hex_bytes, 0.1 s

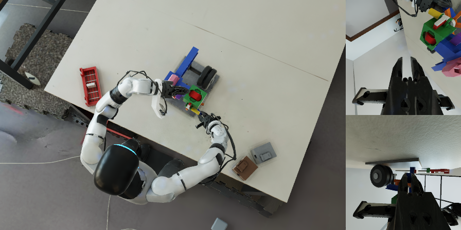R 120 1347 325, -44 59 68, -84 1 -54, 10. L 49 1119 358, 91 41 6, -40 83 38, 20. Camera 1398, 0 97 23, 100 0 0

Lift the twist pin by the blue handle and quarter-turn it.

800800800800800800FFF800800800800800800C20
